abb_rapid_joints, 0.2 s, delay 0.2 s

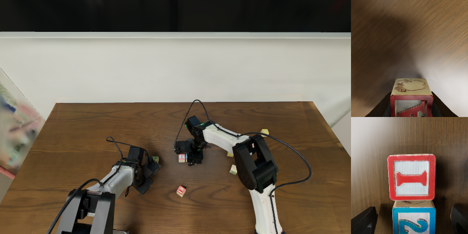R joints 28 126 92 -50 -13 -60, 371 -10 18, -1 25 -97, 100 -1 -1, 70. L joints -8 84 37 -33 8 33, 245 195 19, 18 -16 -97, -66 -75 1, 30. Camera -56 71 840, 64 -1 -77, -1 -100 1
T_ROB_R: MoveAbsJ [28.5,126.1,91.9,-49.5,-13.2,-60.0], vmax, fine, tool0;
T_ROB_R: g_MoveTo 69.6;
T_ROB_L: MoveAbsJ [-7.6,83.7,37.3,-32.7,8.4,33.4], vmax, fine, tool0;
T_ROB_L: g_MoveTo 29.8;

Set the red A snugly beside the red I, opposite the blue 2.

T_ROB_R: MoveAbsJ [28.5,126.5,96.6,-54.0,-13.2,-60.0], vmax, fine, tool0;
T_ROB_L: MoveAbsJ [-7.8,83.2,40.8,-36.8,8.4,33.4], vmax, fine, tool0;
T_ROB_L: g_MoveTo 0.0;
